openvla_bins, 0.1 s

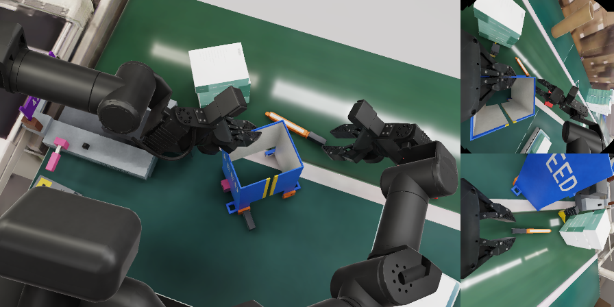R 250 -33 1234, -52 -3 85, 51 -81 28, 42. L 50 -42 1089, 67 1 74, 35 88 -32, 4. Camera 1200, 0 -34 -94

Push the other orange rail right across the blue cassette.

126 128 132 128 128 128 99 128 128 128 128 128 128 0
